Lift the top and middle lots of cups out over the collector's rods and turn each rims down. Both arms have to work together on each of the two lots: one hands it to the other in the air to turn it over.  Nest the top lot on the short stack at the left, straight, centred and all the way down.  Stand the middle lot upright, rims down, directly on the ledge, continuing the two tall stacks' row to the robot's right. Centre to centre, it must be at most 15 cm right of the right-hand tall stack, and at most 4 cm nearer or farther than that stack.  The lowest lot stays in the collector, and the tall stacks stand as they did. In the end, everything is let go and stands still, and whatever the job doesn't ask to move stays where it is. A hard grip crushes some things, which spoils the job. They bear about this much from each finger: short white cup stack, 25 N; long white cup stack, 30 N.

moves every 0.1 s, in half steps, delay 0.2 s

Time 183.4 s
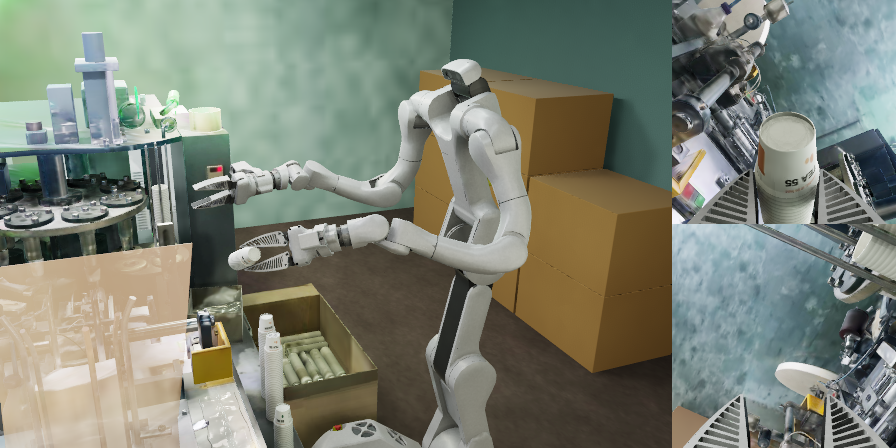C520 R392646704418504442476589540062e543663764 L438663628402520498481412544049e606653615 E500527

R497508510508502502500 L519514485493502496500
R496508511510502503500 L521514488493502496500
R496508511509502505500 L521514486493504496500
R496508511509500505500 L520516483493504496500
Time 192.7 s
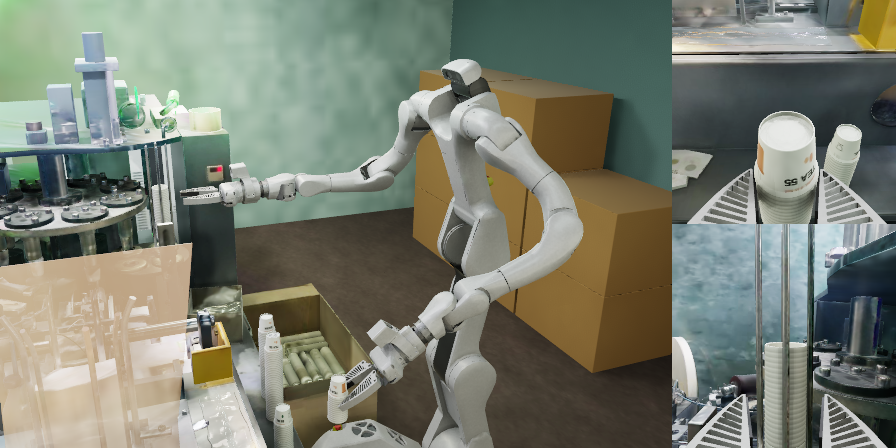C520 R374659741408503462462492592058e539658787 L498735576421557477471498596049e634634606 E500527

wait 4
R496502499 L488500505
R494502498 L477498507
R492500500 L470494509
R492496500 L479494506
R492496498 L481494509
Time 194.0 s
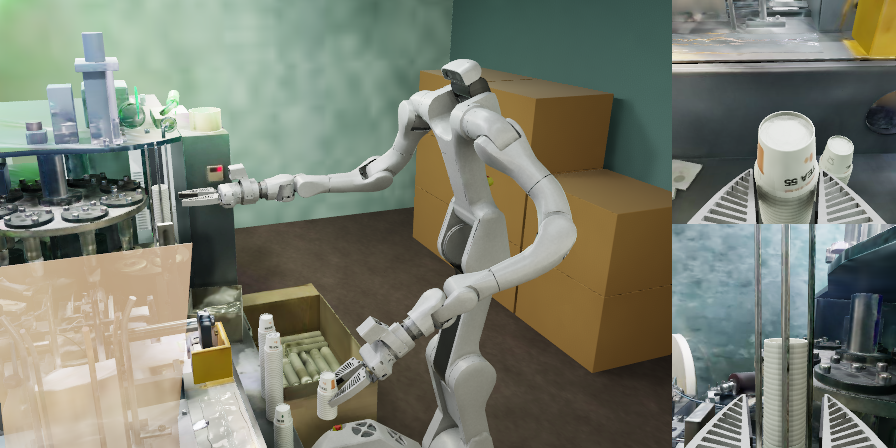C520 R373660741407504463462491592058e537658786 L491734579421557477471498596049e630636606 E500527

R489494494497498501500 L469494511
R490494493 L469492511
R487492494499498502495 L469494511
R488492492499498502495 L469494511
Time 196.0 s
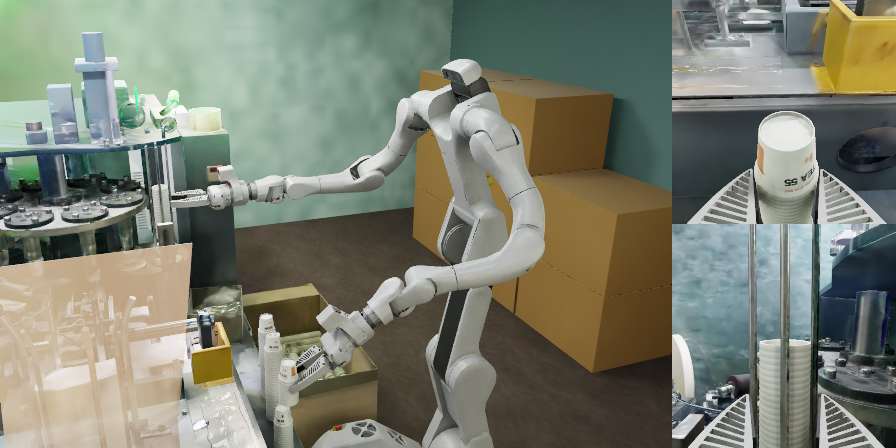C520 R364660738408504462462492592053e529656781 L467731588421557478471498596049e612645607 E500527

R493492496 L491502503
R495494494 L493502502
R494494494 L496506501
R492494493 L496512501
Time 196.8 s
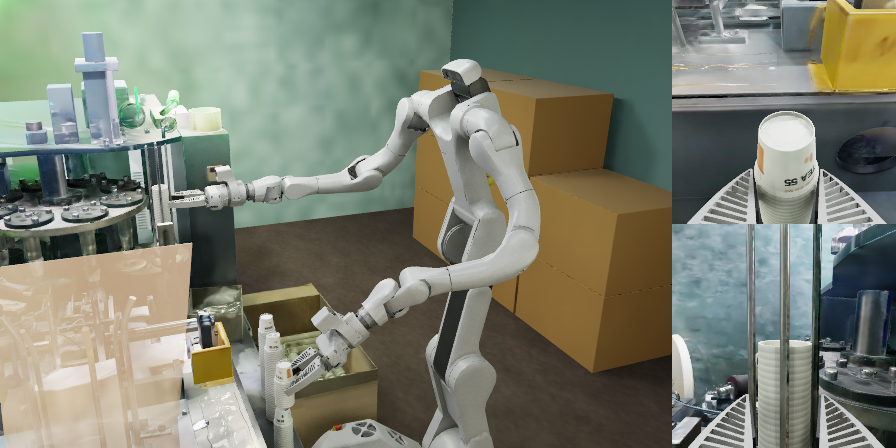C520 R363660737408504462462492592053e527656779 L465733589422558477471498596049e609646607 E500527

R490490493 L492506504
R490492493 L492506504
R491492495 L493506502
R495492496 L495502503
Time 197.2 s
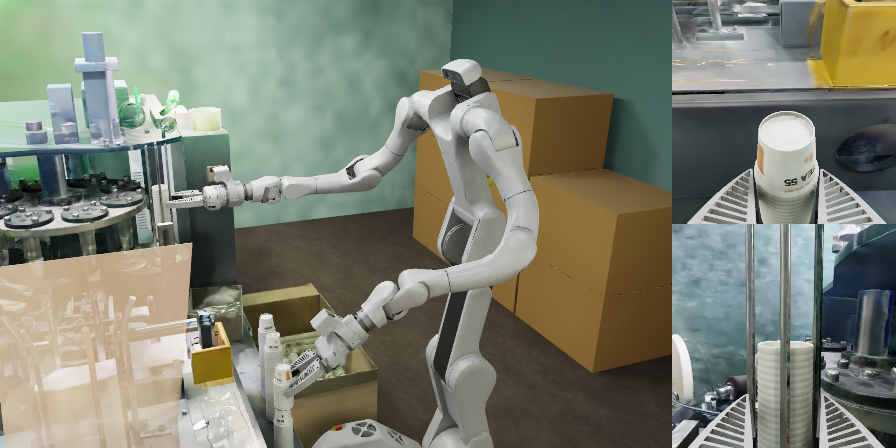C520 R361660737408504462462492592053e526655778 L464735589422558477471498596049e608647608 E500527

R497492495 L495498503
R497492495 L495498503
R497492495 L495498503
R499494497
R499494497
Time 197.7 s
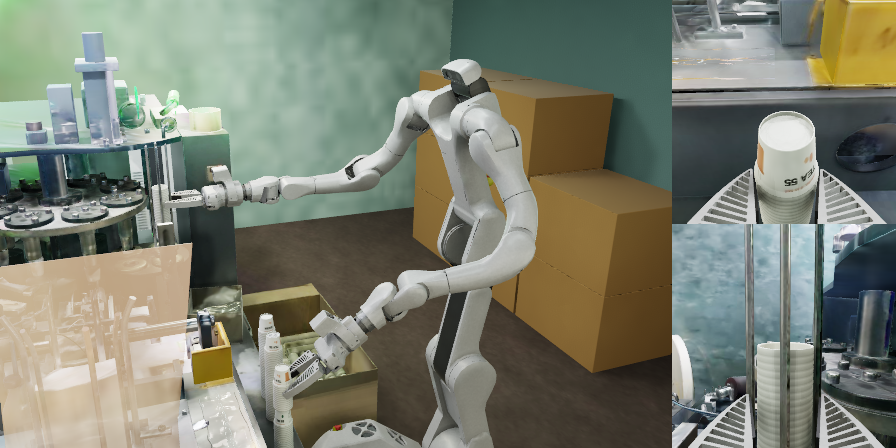C520 R360660736408504462462492592053e525655778 L464736589422558477471498596049e608647608 E500527

R499494497
R499494497
R499496497
R499496497
R499496497
R499494497
R499494497
R499494497
R499496497
R499496497
R499496497
R499496497
R499496497
hold
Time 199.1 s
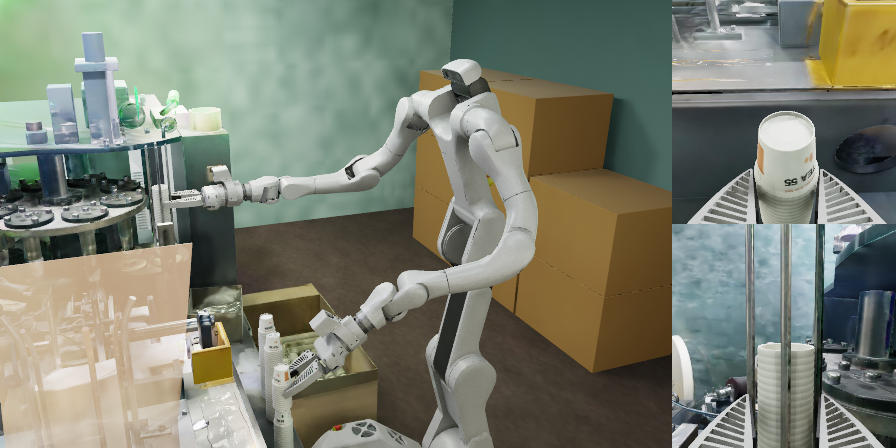C520 R360660736408503462461492592053e525655778 L463735589421557477471498596049e607647608 E500527

hold
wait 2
R500500500500500500495 L503504499
R500500500500500500495 L503506497
R500500500500500500495 L505506497
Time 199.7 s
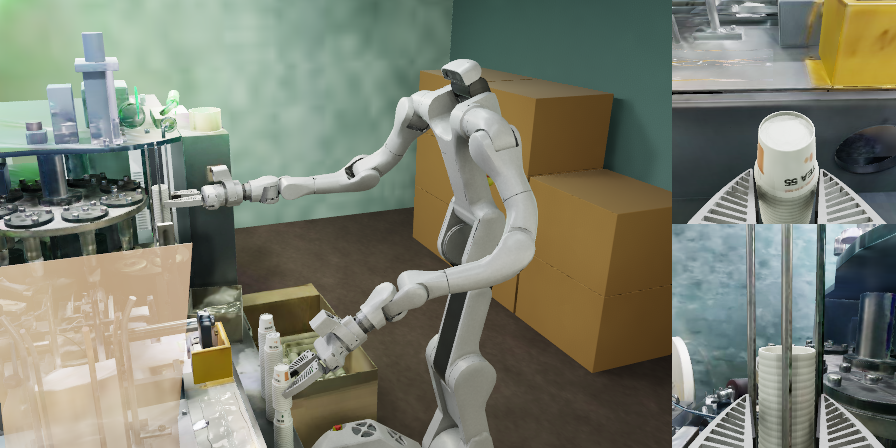C520 R360659736408503461461492592052e525655777 L463735589421557477471498596049e607647608 E500527

R500500500500500500495 L504510499
R500500500500500500495 L503512499
R500500500500500500495 L502514501
R500500500500500500495 L500508500
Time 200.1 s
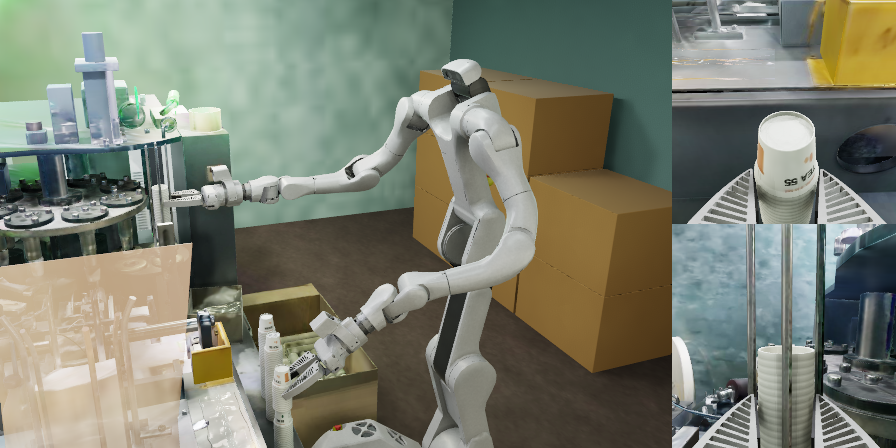C520 R360659736408503461461492592044e525655777 L464736589421557477471498596049e607647608 E500527

R498500499500500500495 L500508500
R499500502500500500495 L500510500
R499500502500500500508 L500510500
L498508499
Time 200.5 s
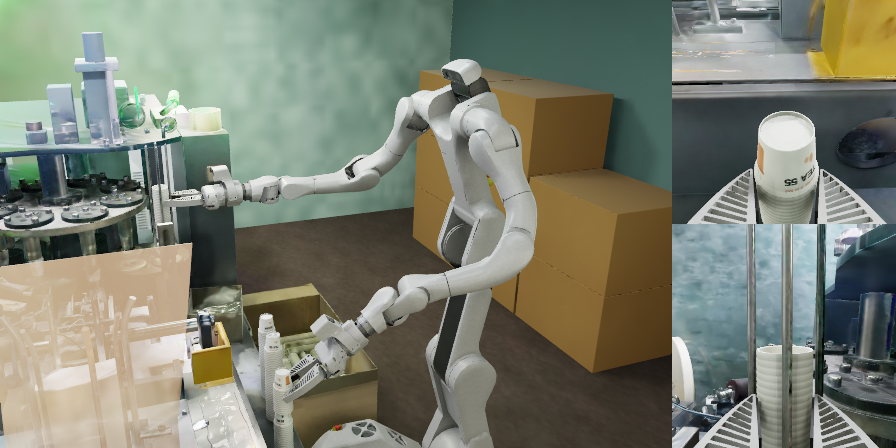C520 R360659736408503461461492592042e525655777 L464739589421557477471498596049e607648609 E500527

L498508499
L498510499
L500510500
L500508500
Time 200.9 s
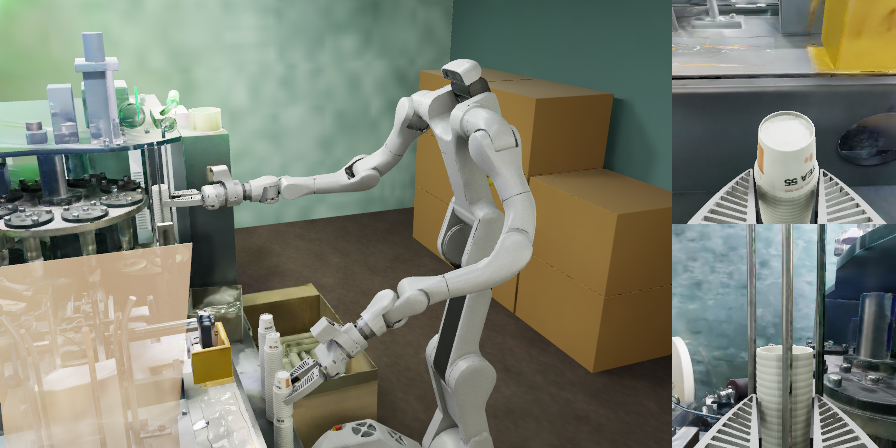C520 R360659736408503461461492592042e525655778 L464740589421557477471498596049e606649609 E500527

L500508500
L499510497
L499510497
L498508499
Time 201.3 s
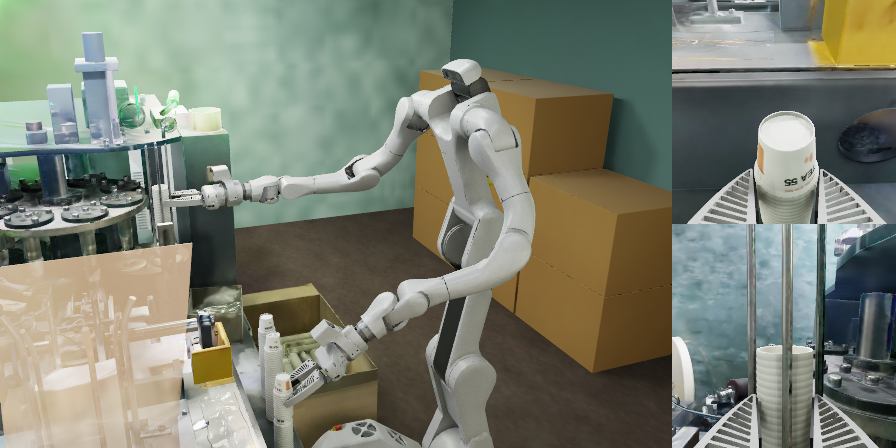C520 R360659736408503461461492592042e525655778 L464742589421557477471498596049e606649610 E500527

L500508500
L500510500
L500510500
L498508499
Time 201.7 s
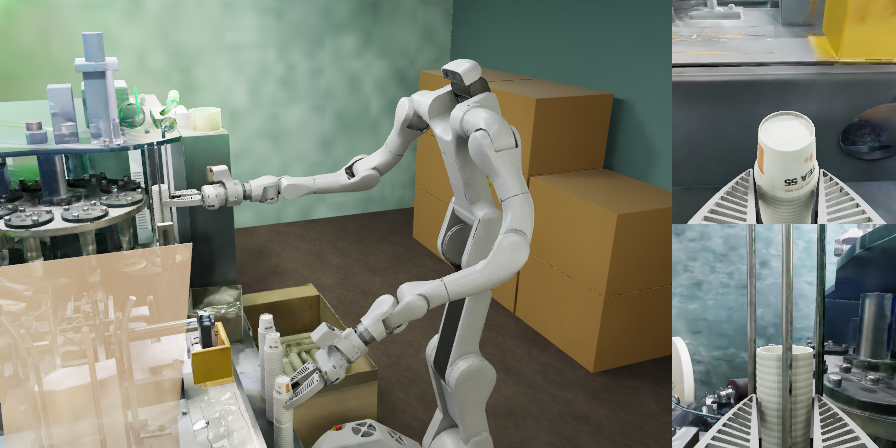C520 R360659736408503461461492592042e525655778 L464744589421557477471498596049e605650610 E500527

L498508499
L498508499
L500508500
L500508500
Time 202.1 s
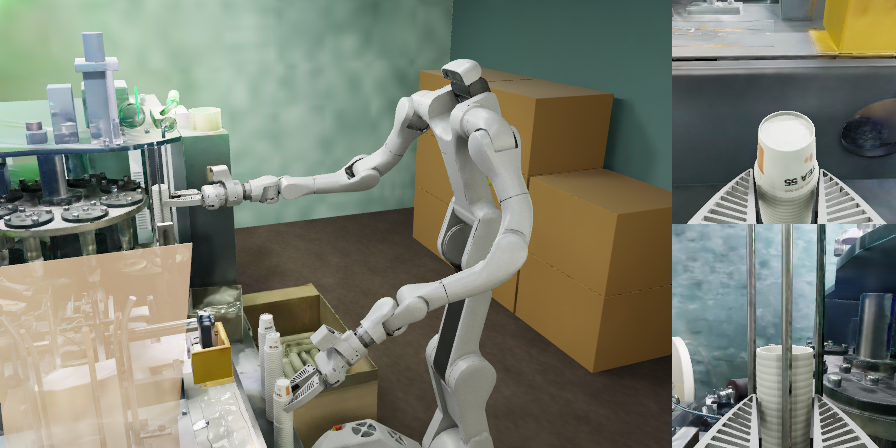C520 R360659736408503461461492592042e525655778 L464746589421557477471498596049e604650611 E500527

L500508500
L500508500
L500510500
L500500500
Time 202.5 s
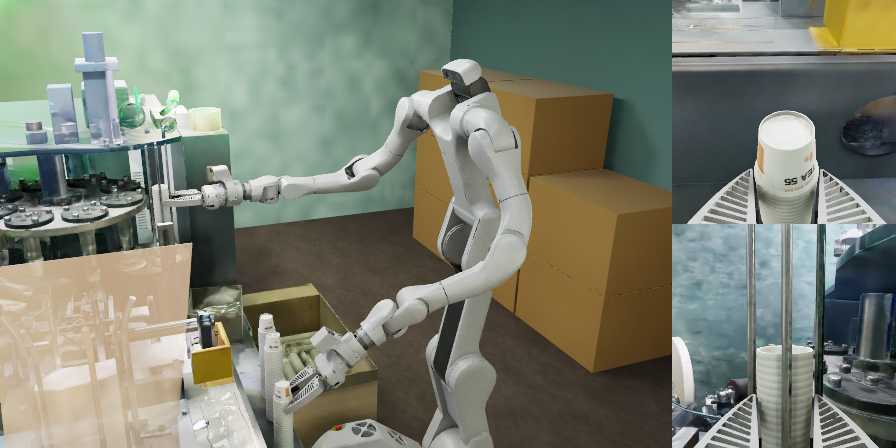C520 R360659736408503461461492592042e525655778 L464747589421557477471498596049e603650611 E500527

L500500500500500500500
hold
L503504497
hold
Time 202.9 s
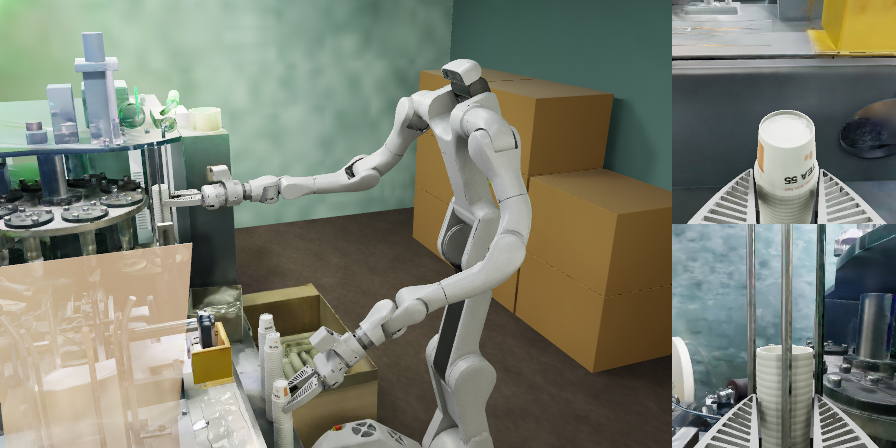C520 R360659736408503461461492592042e525655778 L463747589421557478471498596049e603651612 E500527

hold
L502502501500500500517
R500500500500500500506 L502502501500500500517
L502502501500500500512
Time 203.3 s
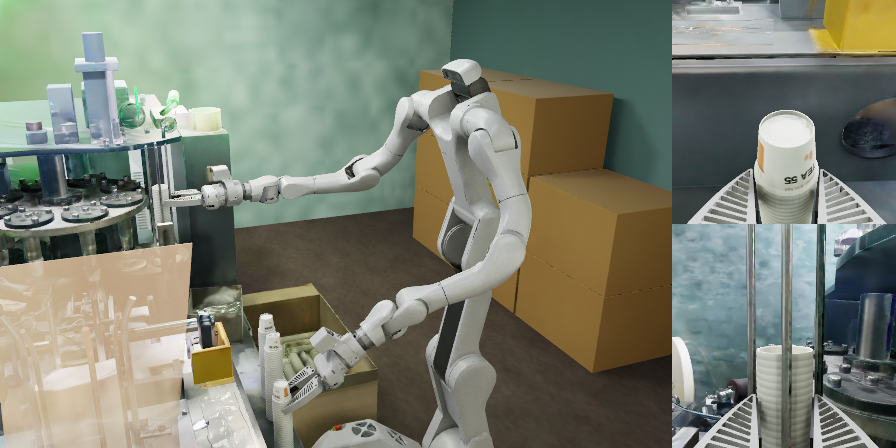C520 R360659736408503461461492592042e525655778 L463747589421556477471498596052e603651612 E500527

L502504501
L504504501
L504504501
hold
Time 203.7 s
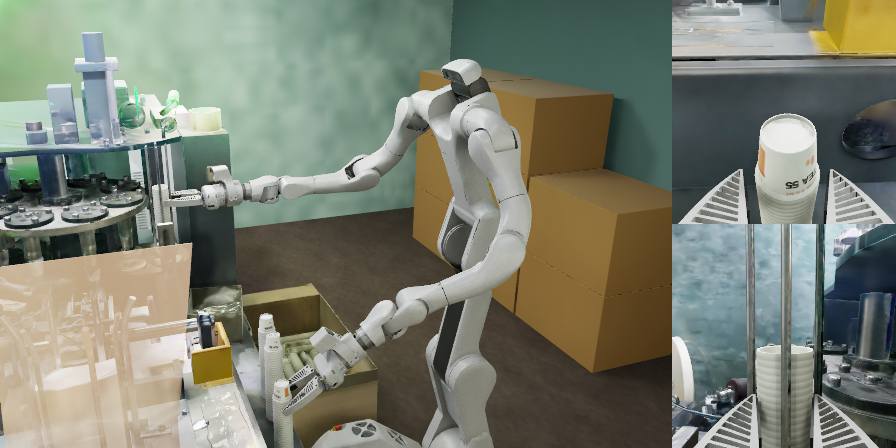C520 R360659736408503461461492592042e525655778 L463746589420556477471498596065e603651612 E500527

R501492498 L508498502
R500488500 L513494504
R500476500 L530484505
R500462500 L544480507
R500446500 L553476512
R500440500 L554472515503498499500
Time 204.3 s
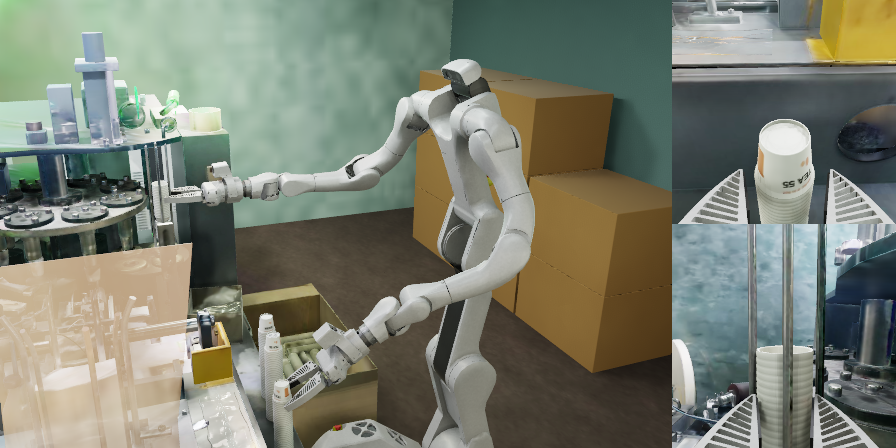C520 R361655736408502461461492592042e525654779 L465743590420555477471498596065e607650611 E500527

R501436498 L545464516506496502500
R501436496 L538462518508494502500
R499434496 L526456519509492505500
R497428497 L515452517510492507500
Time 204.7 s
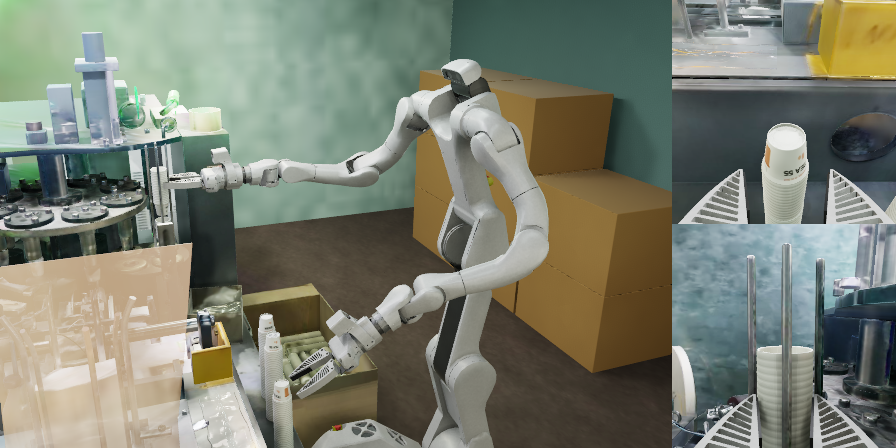C520 R361643735408503461461492592042e524653782 L473734592419554477469495595065e617647610 E500527

R497426497 L507448517511490512500
R499426497 L505444516513490512500
R499426497 L502440515515490513500
R499426497 L500438515513490512500e529510528
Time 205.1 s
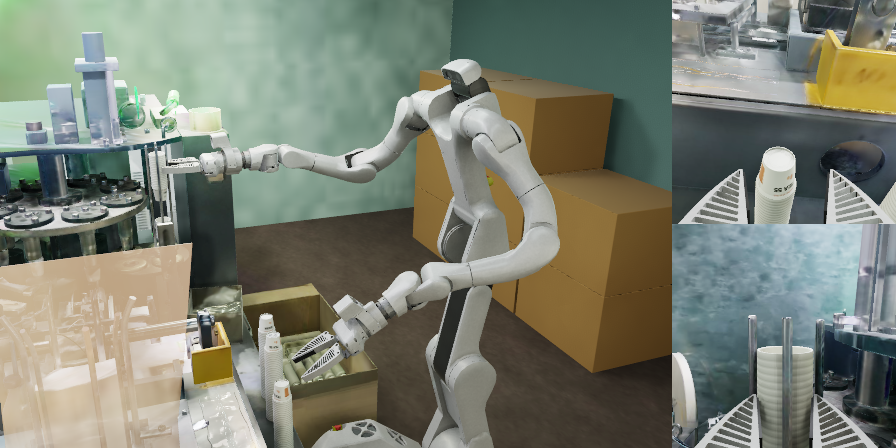C520 R361630734408503461461492592041e522651784 L474723595417549475465487593065e624646612 E500527

R499426497 L497442518513490512500e524514531
R497426497e472482489 L497450522515490511500
R496424499e471480487 L492452525515492511500
R500426494 L487452527515494511500
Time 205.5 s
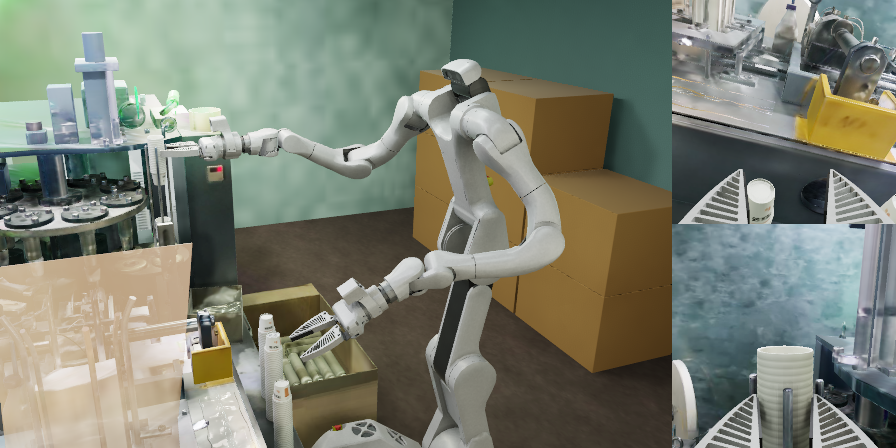C520 R362617734408503461461492592041e517647785 L473710598414543474460475588065e628647616 E500527

R500424494 L483452528517494512500
R499422497 L478454529519494512500
R498436499 L481466521514496509500
R497452501 L485476514509498505500
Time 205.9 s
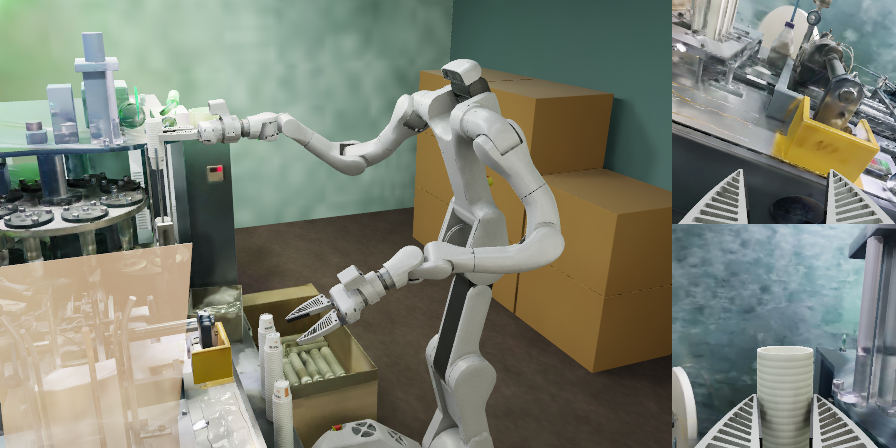C520 R362604732408503461461492592041e512643783 L470701604412539475460462583065e629649620 E500527

R497464501 L489484513508500502500
R497462501 L489488515508500502500
R500462500 L489488513506500502500
R500462500 L489488513508500502500
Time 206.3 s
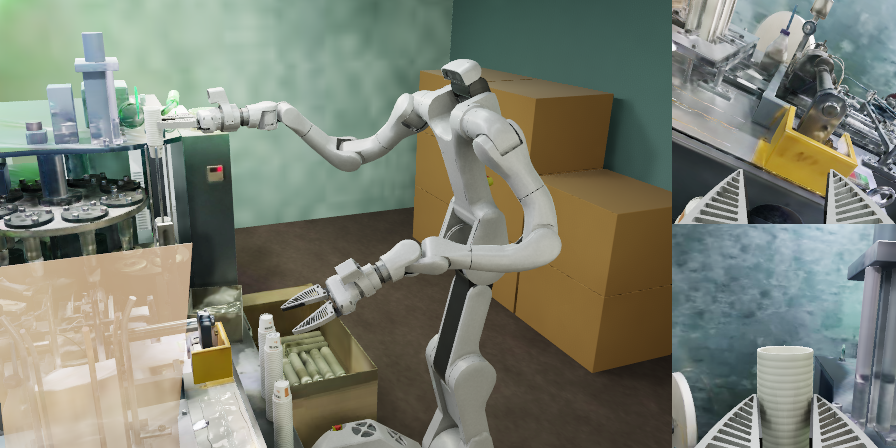C520 R362595732408503461461492592041e508640782 L467696607410537476460455580065e628651622 E500527

R499474502 L494494513
R497472501 L492494512504500501500
R497470501 L491492514506500502500
R498464499 L489490515508502502500
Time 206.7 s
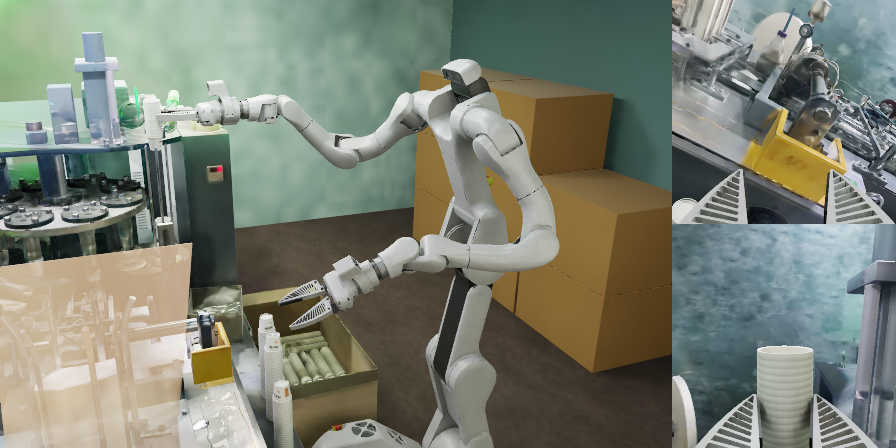C520 R362590732408503461461492592041e506637782 L465694608410536477461452578065e628652622 E500527

R500466500 L489490515508502502500
R501464498 L489490515506500502500
R499464497 L488490517506500502500
R499468497 L489492515506502502500
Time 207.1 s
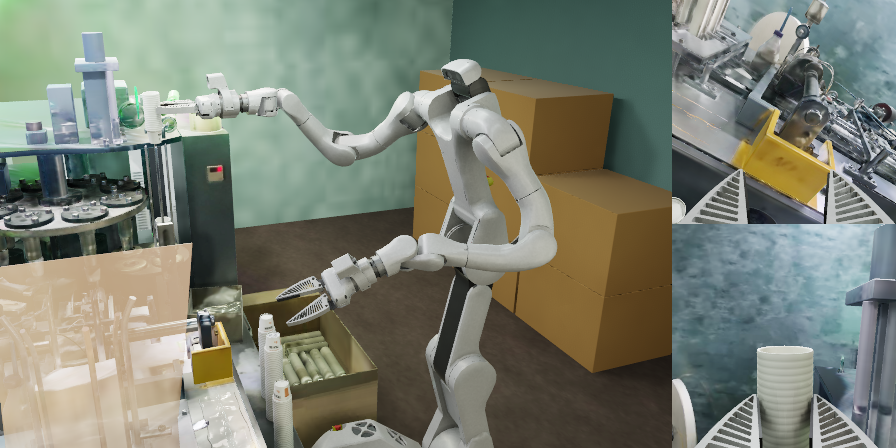C520 R362584732408503461461492592041e503634781 L463692611409535479462448576065e627653623 E500527

R504476493 L489490515508502502500
R511480487 L488490519508502502500e492510512
R514476481 L488488519508502502500
R514474481 L486486519508502502500
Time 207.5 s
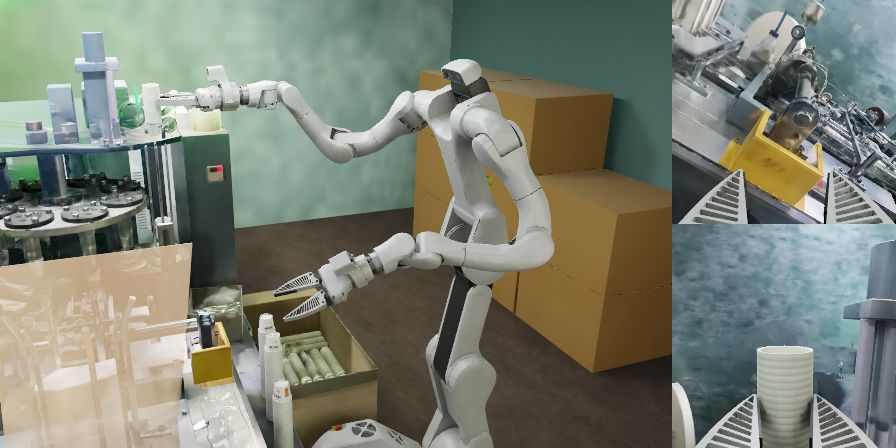C520 R363579732408503461461492592041e501631780 L461690613408534480463444574065e625654624 E500527

R514476481 L486484519508500502500
R512478483 L488488517508500502500
R515488479498500499500 L488490519508502502500
R520496477 L488490517508502502500
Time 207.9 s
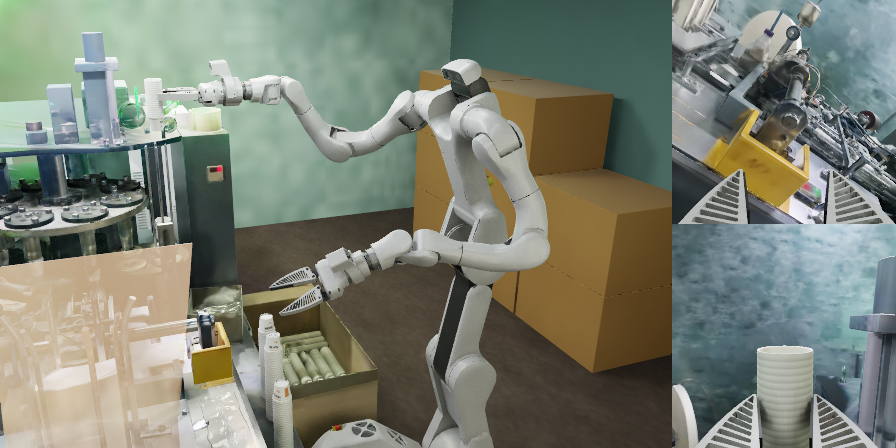C520 R365574729408503461461492592041e500630778 L459687616407533482464440572065e623656626 E500527

R522502476497498497500 L487490521508502502500
R519508479495500496500 L487490521508502502500
R519508479495500496500 L488488519508502502500
R520510475 L488490519508500502500
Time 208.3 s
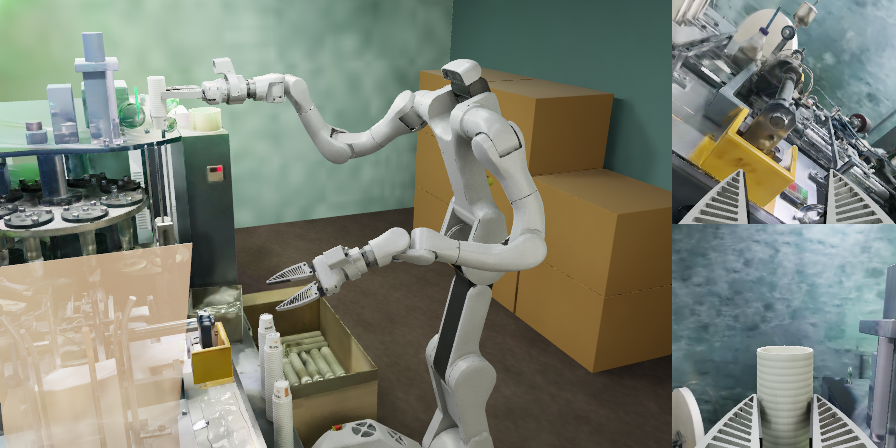C520 R369573725408503461461494592041e500631775 L456685619407532484466436569065e622657627 E500527

R517516480494498494500 L487488521508500502500
R512524481488498492500 L485486521510500503500
R510528482486498491500 L484482518509502505500
R511530478487498489500 L484484518509502505500
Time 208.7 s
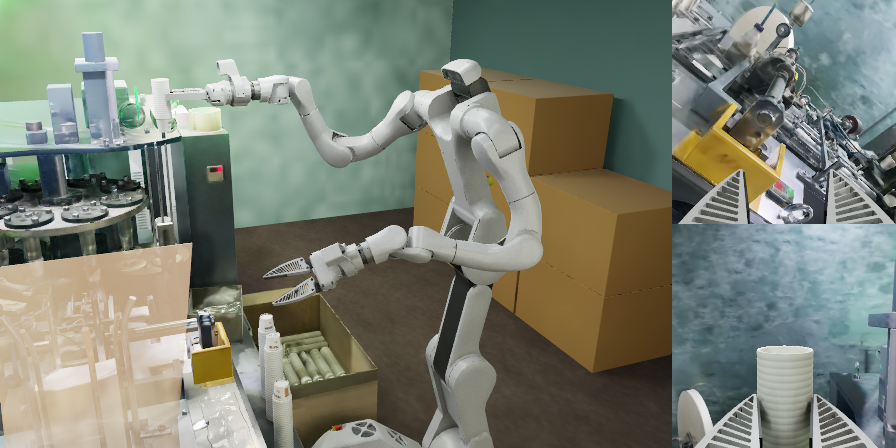C520 R373574721408503460460499592041e500633771 L454683622406531485468432566065e620658629 E500527

R510530480488498490500 L484486518510500503500
R508530480488498492500e511516485 L483486520510500503500
R507532483486498491500 L484484518508500502500
R507528485486500491500 L486484519507500504500
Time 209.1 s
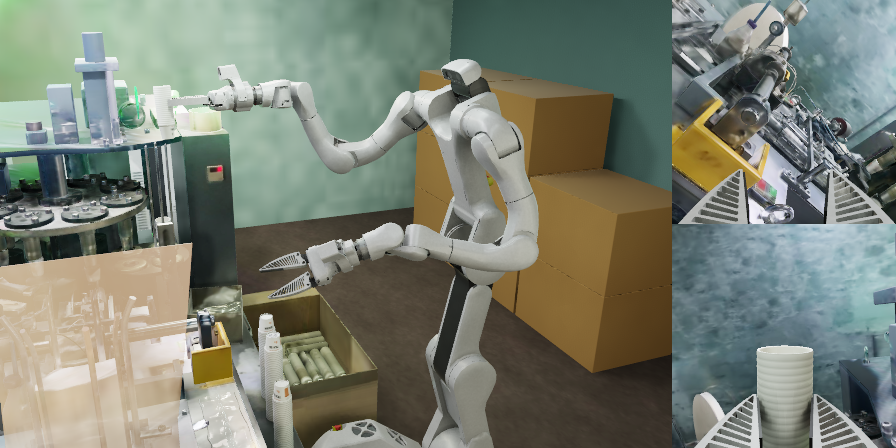C520 R375579717409505458459510590041e502636766 L451680626405529488470428562065e618659630 E500527

R507528483486500491500 L486484519509500505500
R508528482486498491500 L484486516509500505500
R504520489491498495500e509510499 L490490512508500502500
R504518489491498495500e508510500 L489490513508502502500
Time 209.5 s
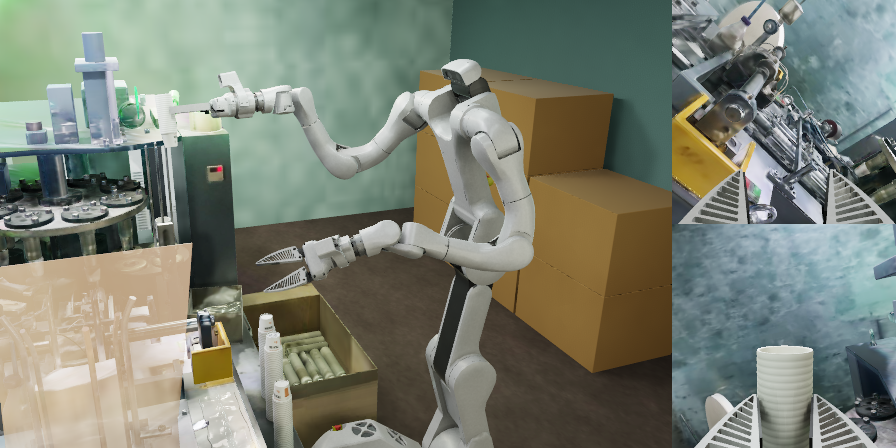C520 R377584714410506457459521589041e505640762 L448677629404527489472424559065e615661632 E500527

R504526487490500493500 L487488515508502502500
R507532483487498489500 L486486519508500502500
R507528483484498491500 L485486521510500503500e487510521
R507528483486498491500 L484486516509500505500
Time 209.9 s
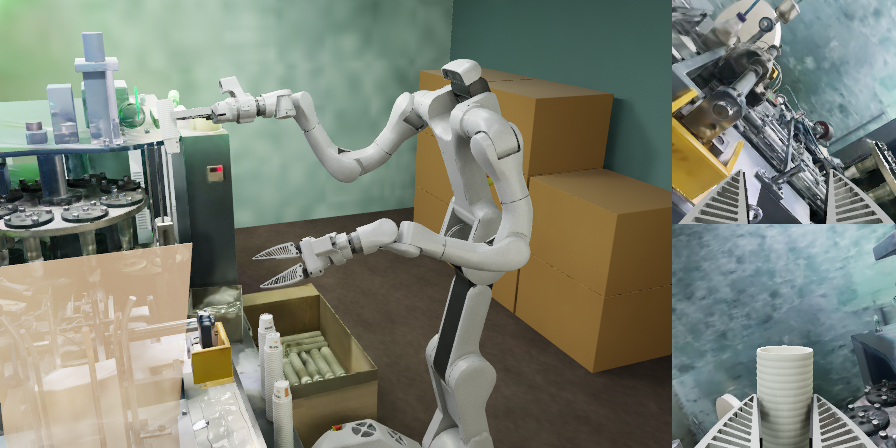C520 R378588711411506455459529586041e507642760 L446674632404525490474421555065e613661633 E500527

R506520487492500493500 L490492512506502502500
R506518489492500493500 L491492516506502502500
R507522485487498494500e513512492 L488490517508502502504
R507528483486498491500e518516489 L485488521510502503504
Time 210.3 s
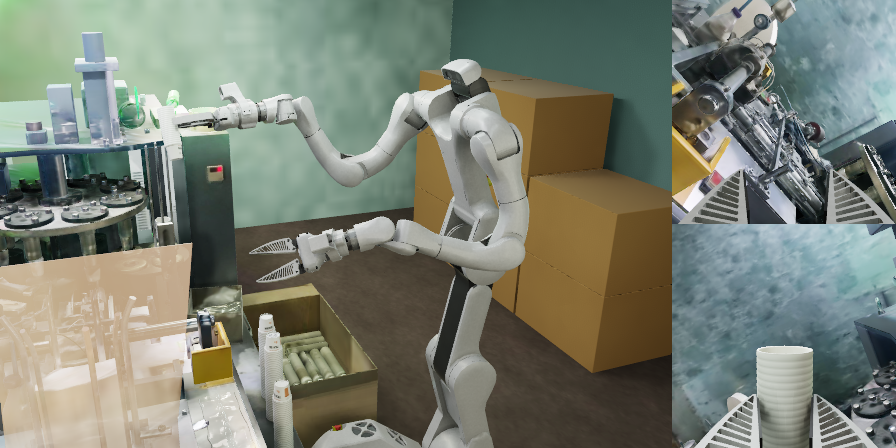C520 R379592709412507454459539583041e510644756 L443672634403523491476418551065e611663636 E500527

R506532487486498491500 L483486520510500503500
R507530485486498491500 L485484521509500505500
R504522489492498493500 L491490510
R504522487490498493500 L491490510506500502500
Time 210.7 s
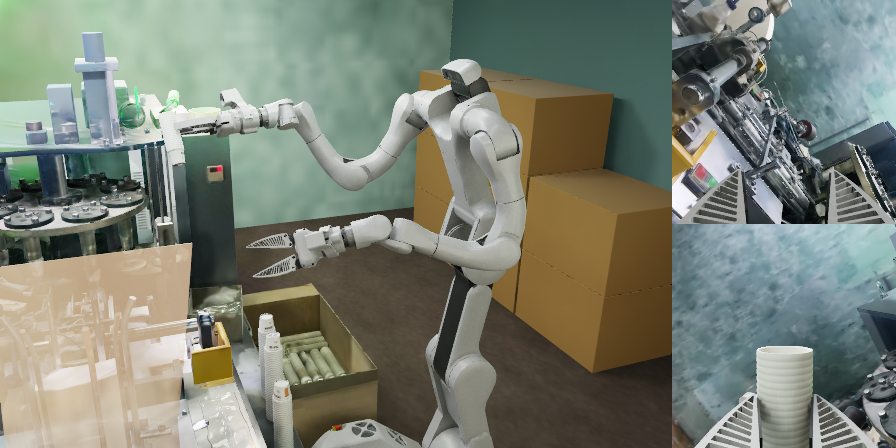C520 R381596706413506452460548578041e513647754 L441669638403521493478415547067e609664638 E500527

R504526487488500492500 L486488517508502502500
R505532483487500489500 L486486519510502503500
R507532483487498489500 L484486518509500505500
R507530485486498491500 L484484518509500505500
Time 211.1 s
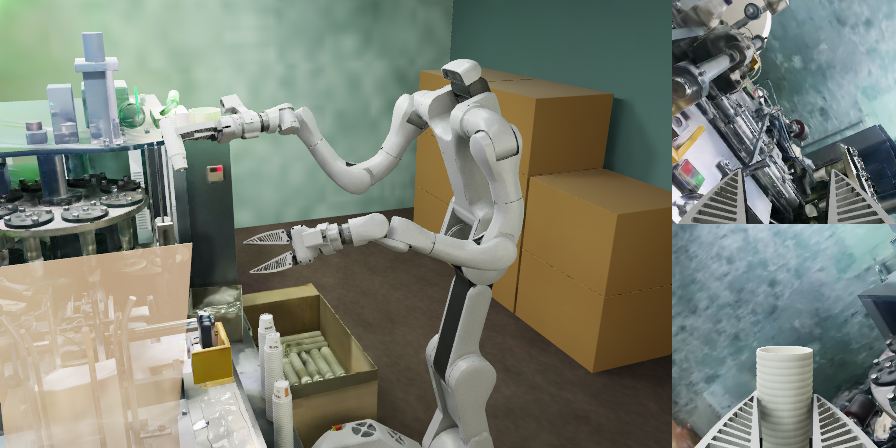C520 R382600703414506450462556574041e516648751 L439667640402520494480412544067e607664640 E500527

R503524490490500493500 L491490510
R504522487490498493500 L491488510506500502500
R504526487488498492500 L486488517508500502500
R505532483486498491500 L484486518510500503500
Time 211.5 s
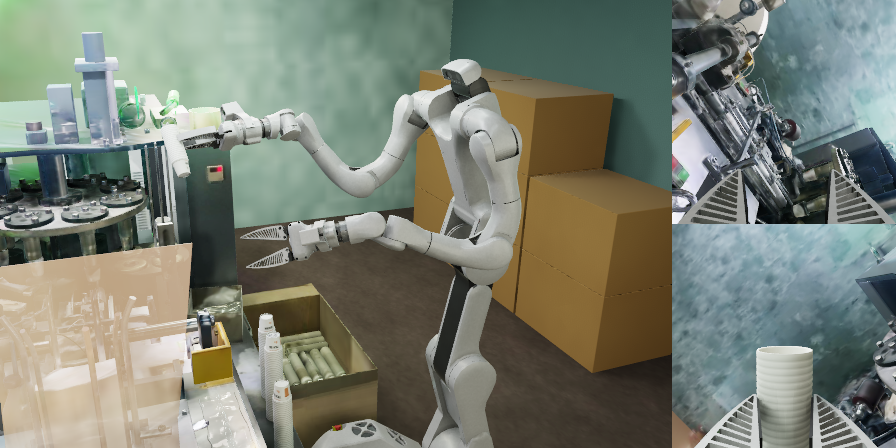C520 R384604701414506449464563568041e520650748 L436665643402517495482410540067e605665642 E500527

R508530482486498491500 L486486517510500503500
R508530482486498491500 L486484517510502503500
R506522487490498493500 L490492512506502502500
R506522487490498493500 L490492512506500502500
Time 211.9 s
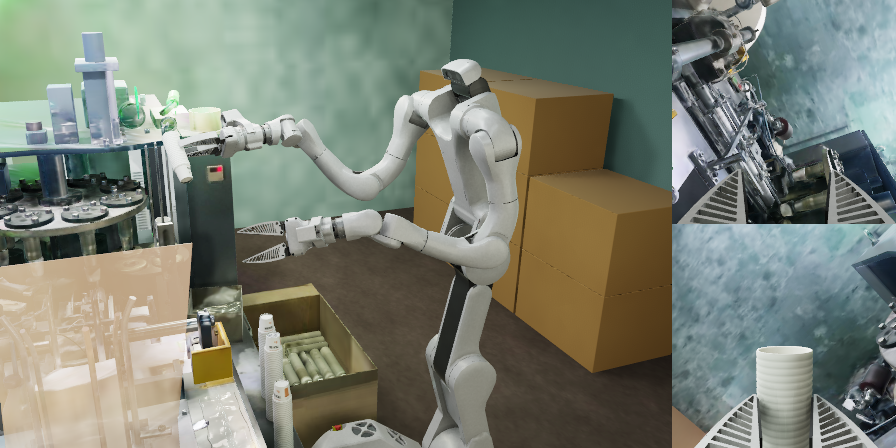C520 R385609698415506447466571562041e523651745 L434662646401515496484408535067e602665644 E500527

R505526485488498492500 L486488517507500504500
R505532483486498491500 L484484518509500505500
R508530482486498491500 L484484516509500505500
R508530482486498491500 L484484516509500505500
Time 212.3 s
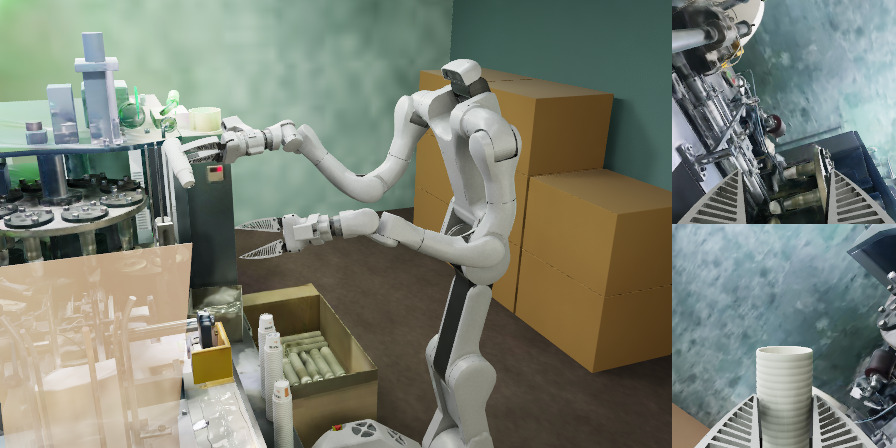C520 R386612696416506446469577556041e526652742 L431660649401514497486406531067e600666646 E500527

R506522487490498493500 L490490512506502502500
R506522487490498493500 L489488513506502502500
R507526485488498492500 L489488515508500502500e488502519
R507532483486498491500e518510503 L485488521510500503500e486502523
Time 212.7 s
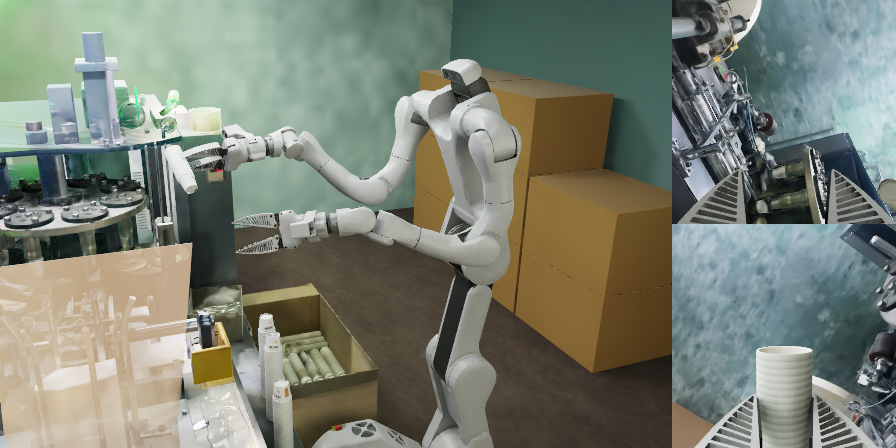C520 R388616693417505444472583548041e530653740 L429657651401511498489404527067e598666648 E500527

R508530482486498491500e516512509 L486486519509502505500
R508532480488496490500 L484484516507502504500
R505522485492498493500 L490490512
R504522487492498493500 L489488513506500502500
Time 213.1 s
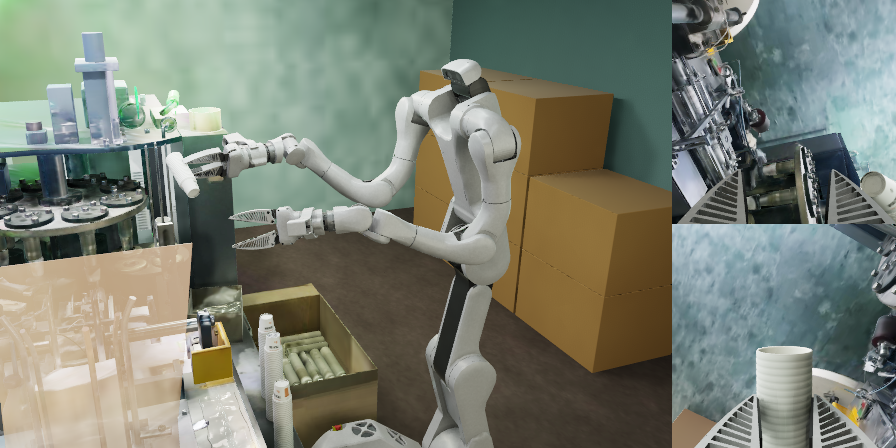C520 R389621690418504443476588540041e533655740 L426655655400509499491403522067e595666651 E500527

R507526485488498492500e515508505 L487488515510500503500
R508530482486498491500e517510507 L484484516510500503500
R508532480486498491500 L484484518509500505500
R509532478486496491500 L484484518509500505500
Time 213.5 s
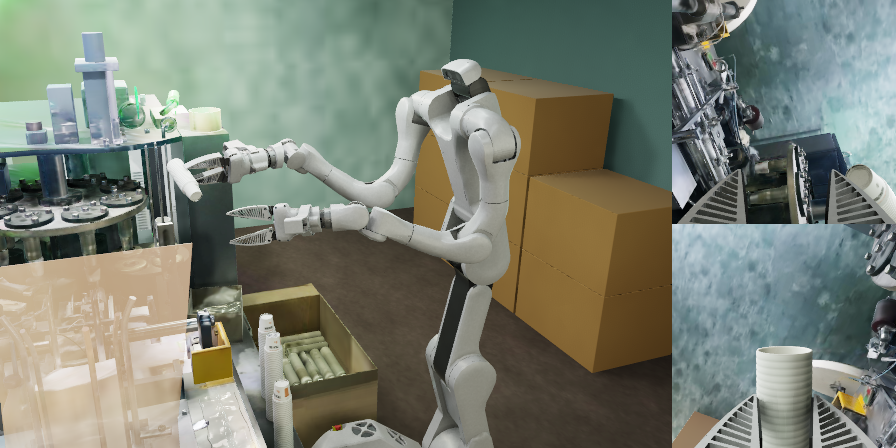C520 R390625688419503441480592533041e535656739 L424652657400507499493402518067e593666653 E500527

R508522482492496493500 L490490512506500502500
R507522485492498493500e509508511 L490488512506502502500e488498490
R507524485490498493500e513510512 L489488513508502502500e487498488
R507532483490498491500 L488490511508500502500
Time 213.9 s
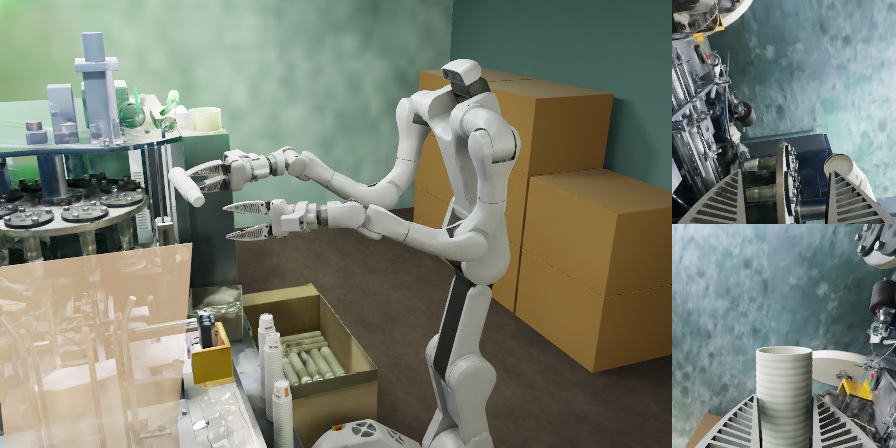C520 R392628685420502440483596524041e538657739 L422649660400505499495401513067e591666655 E500527

R508526482490498493500 L488490511507500504500
R508522480489498494500 L488488513507500504500
R508520482489498494500e511508512 L489490513506500502500
R507516483491498495500e507510517 L493490510e489498488
